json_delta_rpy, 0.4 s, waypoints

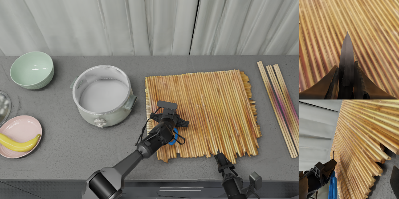R 251 -247 97, 94 16 -29, -23 -29 -93, 94. L 466 -79 54, 68 -22 -70, -29 -96 2, 19. Camera 1 -8 1011, 49 2 -87, 0 -100 -3

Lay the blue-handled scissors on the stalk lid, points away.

{"right": {"position": {"x": -0.1, "y": 0.0, "z": -0.2}, "rotation": {"roll": 0.0, "pitch": -0.1, "yaw": 0.0}}, "left": {"position": {"x": 29.0, "y": -29.2, "z": 4.1}, "rotation": {"roll": 0.2, "pitch": -5.8, "yaw": -2.9}, "grip": 0.00}}
